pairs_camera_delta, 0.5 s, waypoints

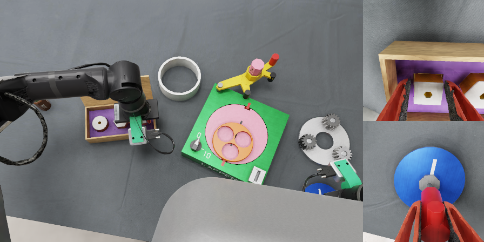R 361 195 679, 0 31 95, 98 -21 7, 22. L -110 -3 789, 1 33 94, -99 11 -3, 33. Camera 787, 0 -32 -95

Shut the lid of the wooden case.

R: position x=+2 y=+1 z=-3 rotation rx=-0.1 ry=+4.0 rz=+10.3 grip=-12 | L: position x=-38 y=-62 z=-100 rotation rx=+0.8 ry=+0.0 rz=+0.6 grip=+16
